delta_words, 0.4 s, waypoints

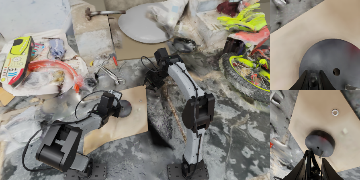R 79 734 535, -49 87 8, 64 43 -63, 21. L -84 844 473, 26 70 67, 93 0 -36, 15. Camera 907, 2 82 57, 100 -3 0

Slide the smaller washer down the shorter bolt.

R right 0 tipaway 0 open 1 L down 8 tipaway 0 close 5
